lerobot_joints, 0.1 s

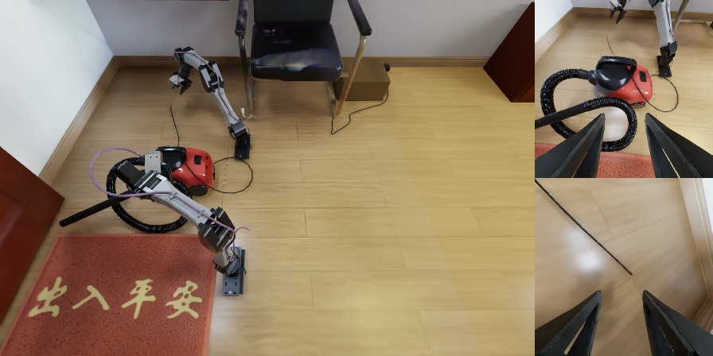R joints -50 134 130 -74 -33 -114, 389 -671 164, 53 21 -82, 80 -43 41, 52. L joints -31 86 96 -62 41 39, 250 74 341, 6 -80 -60, -100 -9 1, 50. Camera -146 661 1146, 0 -57 -82, -100 0 0
{"right_j1.pos": -49.9, "right_j2.pos": 133.8, "right_j3.pos": 130.3, "right_j4.pos": -74.3, "right_j5.pos": -33.0, "right_j6.pos": -114.0, "right_grip.pos": 58, "left_j1.pos": -30.9, "left_j2.pos": 86.1, "left_j3.pos": 95.6, "left_j4.pos": -61.9, "left_j5.pos": 40.9, "left_j6.pos": 39.5, "left_grip.pos": 56}

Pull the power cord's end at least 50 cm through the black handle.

{"right_j1.pos": -49.9, "right_j2.pos": 133.8, "right_j3.pos": 129.7, "right_j4.pos": -74.0, "right_j5.pos": -33.1, "right_j6.pos": -113.9, "right_grip.pos": 59, "left_j1.pos": -30.9, "left_j2.pos": 86.1, "left_j3.pos": 95.6, "left_j4.pos": -61.9, "left_j5.pos": 40.9, "left_j6.pos": 39.5, "left_grip.pos": 57}
